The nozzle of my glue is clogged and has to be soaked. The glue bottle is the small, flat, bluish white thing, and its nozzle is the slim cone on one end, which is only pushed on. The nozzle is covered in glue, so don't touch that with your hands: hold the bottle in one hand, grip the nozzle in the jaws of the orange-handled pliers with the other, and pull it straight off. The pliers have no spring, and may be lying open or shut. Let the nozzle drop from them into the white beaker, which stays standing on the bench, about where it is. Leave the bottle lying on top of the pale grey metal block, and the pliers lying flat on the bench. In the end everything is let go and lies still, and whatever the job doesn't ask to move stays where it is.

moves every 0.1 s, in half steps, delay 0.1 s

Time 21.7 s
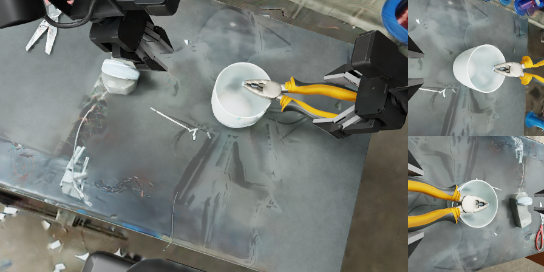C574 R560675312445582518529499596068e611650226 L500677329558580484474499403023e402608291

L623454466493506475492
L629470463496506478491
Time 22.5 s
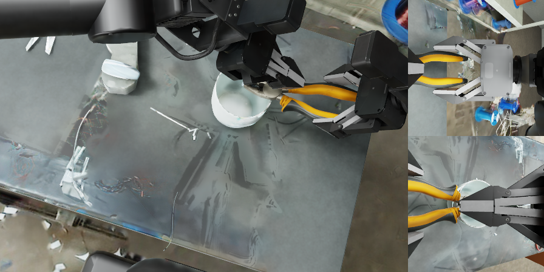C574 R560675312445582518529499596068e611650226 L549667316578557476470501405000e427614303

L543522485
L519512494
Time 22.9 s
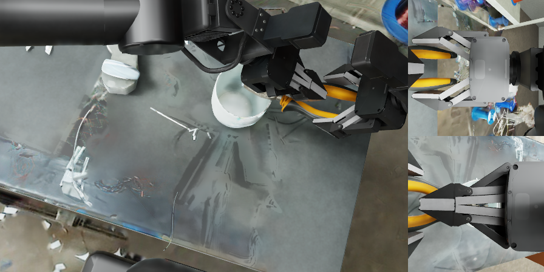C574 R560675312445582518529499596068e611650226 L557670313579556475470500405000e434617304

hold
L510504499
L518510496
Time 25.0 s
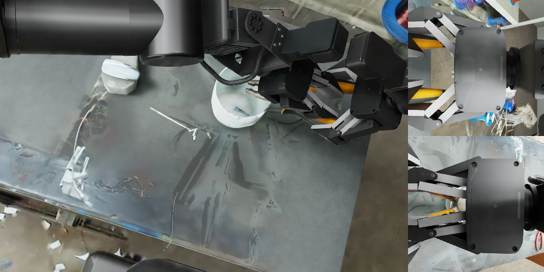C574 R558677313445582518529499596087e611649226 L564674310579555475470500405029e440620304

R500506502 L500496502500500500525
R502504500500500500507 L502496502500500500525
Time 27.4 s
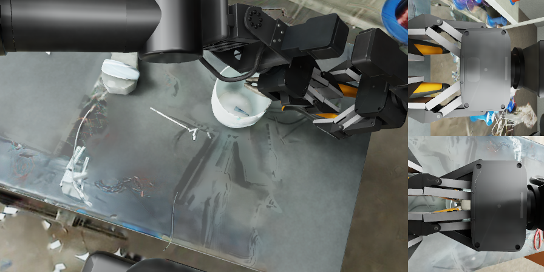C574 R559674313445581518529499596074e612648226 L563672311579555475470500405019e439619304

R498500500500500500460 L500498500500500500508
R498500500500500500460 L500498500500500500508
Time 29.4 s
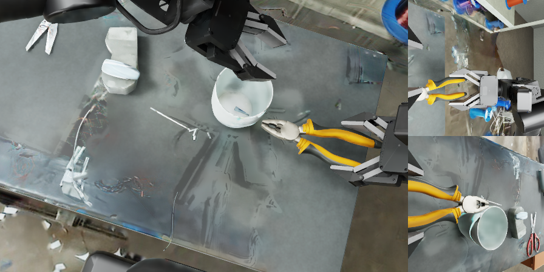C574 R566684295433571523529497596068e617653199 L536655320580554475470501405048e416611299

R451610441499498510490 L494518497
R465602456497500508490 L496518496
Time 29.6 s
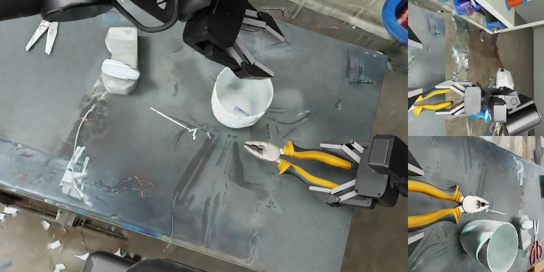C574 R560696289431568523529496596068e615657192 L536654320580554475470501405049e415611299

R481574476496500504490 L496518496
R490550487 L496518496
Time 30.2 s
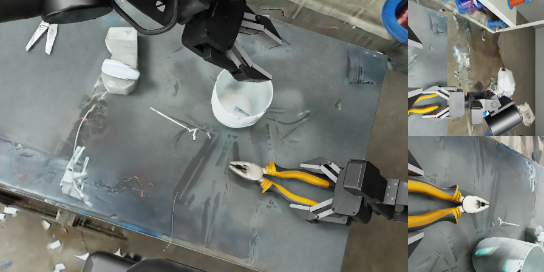C574 R557709285429567522529498596068e612661189 L536656320580555475470500405049e415611299

hold
hold
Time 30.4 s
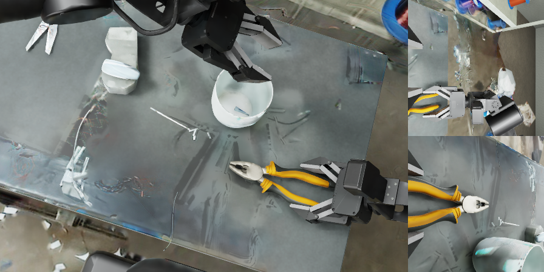C574 R557709285429567522529498596068e612661189 L535656320580555475470500405049e415611299

hold
R500506498500500498490
R500510500498500496490
R498510500497500494490
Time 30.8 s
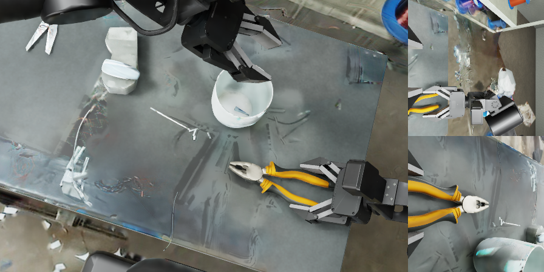C574 R557709285429567522529498596068e611661189 L535656320580555475470500405049e415611299

R498508502
R496506502500500498514
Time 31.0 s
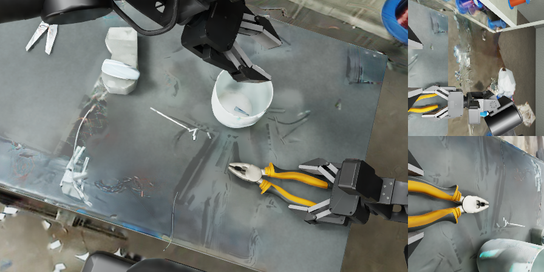C574 R557711284431569522529499596068e611661189 L535656320580555475470500405049e415611299

R496506502500500498510
R494508503500500498519
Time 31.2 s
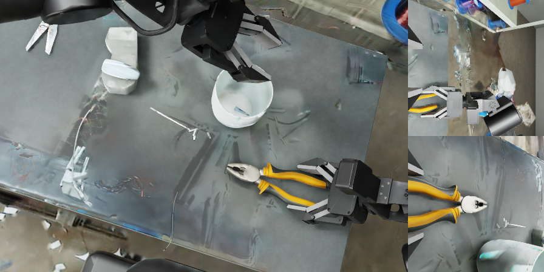C574 R557711284431569521529499596068e611661189 L535656320580555475470500405049e415611299

R494510501500500500512
R496496500500500500510
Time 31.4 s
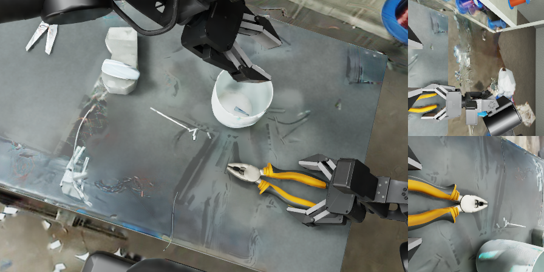C574 R556712285431569522528498596083e611662190 L535656320580555475470500405049e415611299

R500484500498500500505
R504454498498500500510
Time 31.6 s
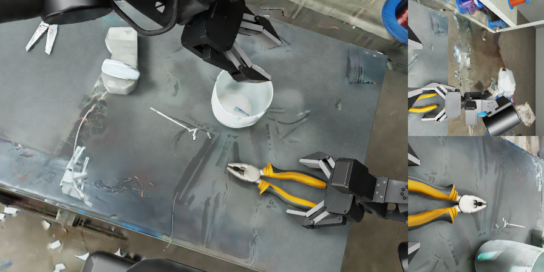C574 R555711285431569521528499596089e611662190 L535656320580555475470500405049e415611299

R514432498500502498509
R524424497502500498512
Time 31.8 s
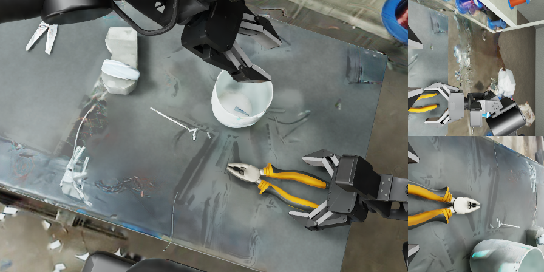C574 R556706285431569521529500596094e612660190 L535656320580555475470500405049e415611299

R531428492502500498508
R528450495502500498507
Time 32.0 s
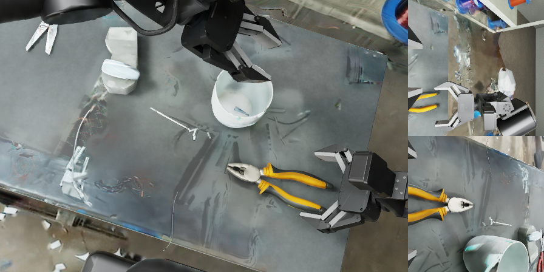C574 R557700284431569521528499596099e614658190 L535656320580555475470500405049e415611299

R518470496
R508490497
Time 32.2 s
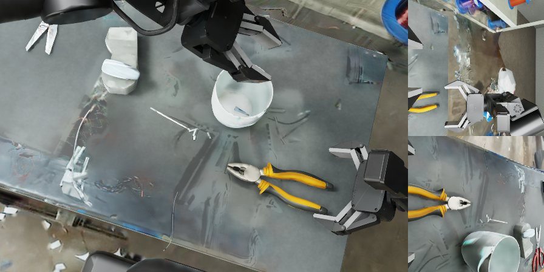C574 R560693284431569522528498596105e616655189 L535656320580555475470500405049e415611299

R506498499
hold
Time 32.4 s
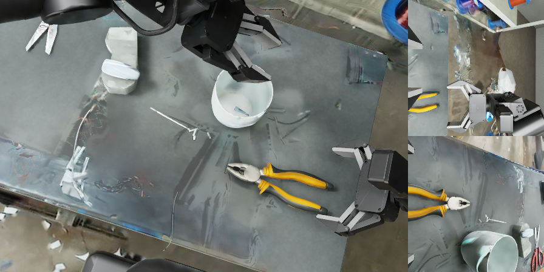C574 R561692284431569522528498596106e617654189 L535656320580555475470500405049e415611299

hold
hold
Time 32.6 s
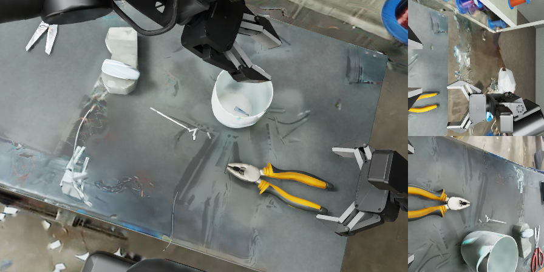C574 R561692284431569521528498596106e617654189 L535656320580555475470500405049e415611299

hold
hold
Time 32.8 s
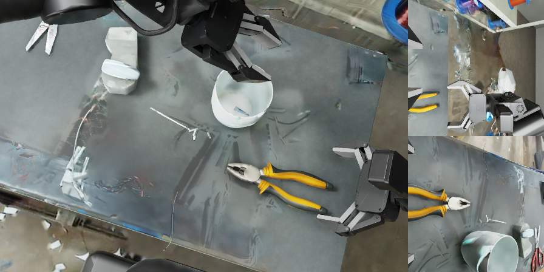C574 R561692284431569521528498596106e617654189 L535656320580555475470500405049e415611299

hold
hold
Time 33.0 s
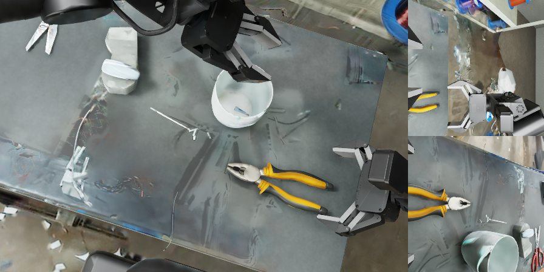C574 R561692284431569521528498596106e617654189 L535656320580555475470500405049e415611299

hold
hold
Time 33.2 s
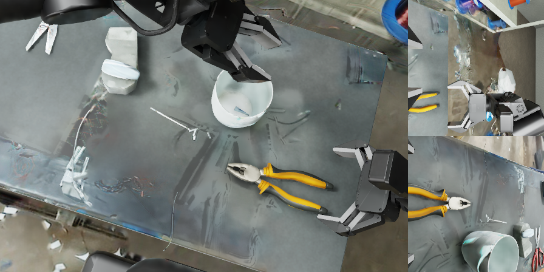C574 R561692284431570521528498596106e617654189 L535656320580555475470500405049e415611299

hold
hold
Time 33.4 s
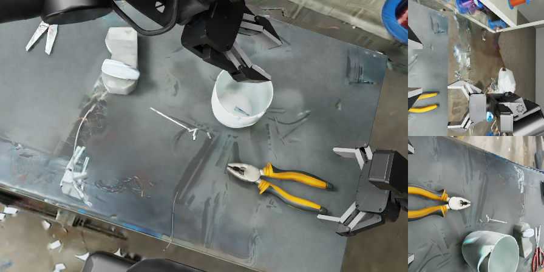C574 R561692284431570521528498596106e617654189 L535656320580555475470500405049e415611299

hold
hold
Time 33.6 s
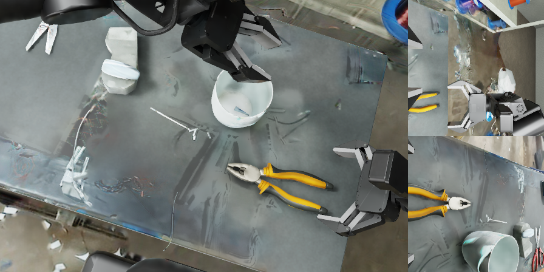C574 R561692284431570521528498596106e617654189 L535656320580555475470500405049e415611299

done
